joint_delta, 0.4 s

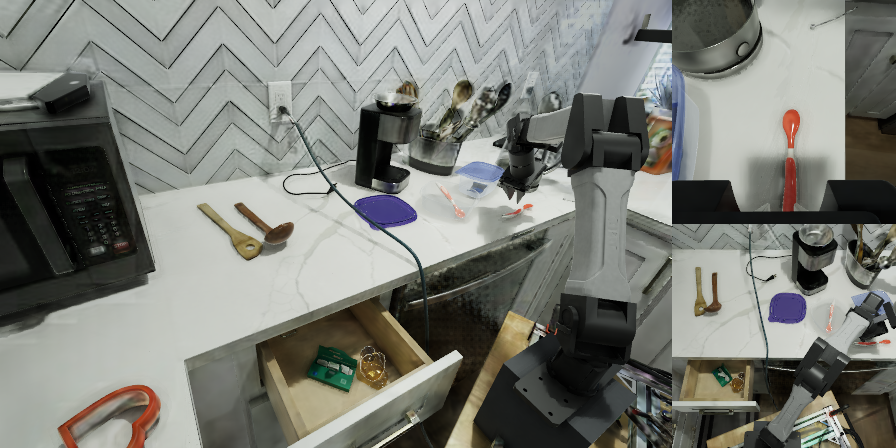R joints -39 129 107 -34 27 36, 388 -377 59, 11 -66 -75, -99 -13 -2, 21. Camera -73 503 474, 72 -44 -53, -49 -87 5

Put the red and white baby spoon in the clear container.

R497506497508501513501
